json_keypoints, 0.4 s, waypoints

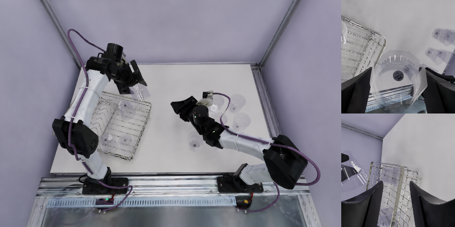R 312 -21 204, 88 42 -22, 3 -52 -85, 43. L 376 150 259, 44 -34 -83, 22 -85 47, 70. Camera -177 5 960, 51 0 -86, -1 -100 -1
{"right": {"points": [206.2, -71.1, 230.5, 311.0, -4.6, 230.9, 313.2, -37.9, 176.9]}, "left": {"points": [323.7, 191.6, 358.7, 386.6, 111.9, 280.4, 366.4, 189.1, 237.8]}}

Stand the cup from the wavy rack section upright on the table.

{"right": {"points": [245.0, -66.2, 253.2, 359.1, -27.4, 283.2, 359.8, -33.1, 219.3]}, "left": {"points": [372.2, 126.3, 378.8, 439.8, 61.3, 300.0, 407.6, 82.9, 269.8]}}
